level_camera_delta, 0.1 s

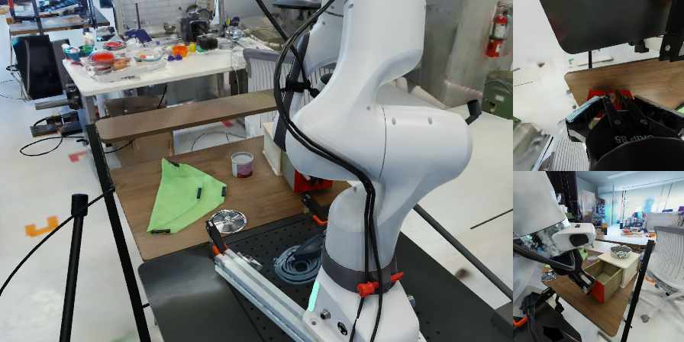R 165 687 1046, -2 96 29, -96 6 -27, 21. Camera 743, 0 53 85, 100 0 0

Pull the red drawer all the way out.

R500500500500500500479
